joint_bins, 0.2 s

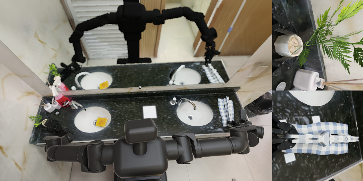R joints -10 -98 69 -60 -102 8 31, 251 -795 24, 44 -10 -89, -21 -98 1, 10. L joints 146 105 84 -73 122 -53 34, 331 802 24, 43 85 -31, 89 -45 1, 63. Camera -95 13 1272, 49 -1 -87, -5 -100 -1

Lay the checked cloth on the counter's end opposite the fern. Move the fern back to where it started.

128 130 127 131 130 129 129 119 128 124 126 118 122 122 135 209
